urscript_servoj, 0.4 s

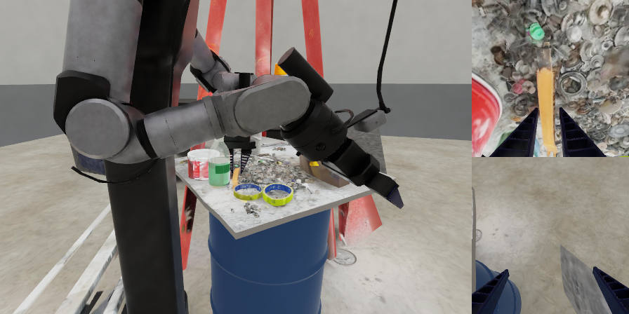R joints 1 -10 0 -119 -12 57 -94, 441 -232 104, 79 10 -60, 14 -99 2, 103. L joints -34 50 -62 -125 44 85 -67, 197 139 22, -1 0 -100, 99 -17 -1, 28. Camera 129 -661 314, 8 95 -29, 100 -8 0
servoj([0.0125, -0.1668, 0.0065, -2.0787, -0.2165, 1.0000, -1.6457]) # right
rq_move(0) # right
servoj([-0.5948, 0.8737, -1.0885, -2.1840, 0.7702, 1.4865, -1.1704]) # left
rq_move(186) # left

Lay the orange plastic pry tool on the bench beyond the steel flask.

servoj([-0.5853, 0.8598, -1.1024, -2.1589, 0.7483, 1.4750, -1.1724]) # left
rq_move(255) # left
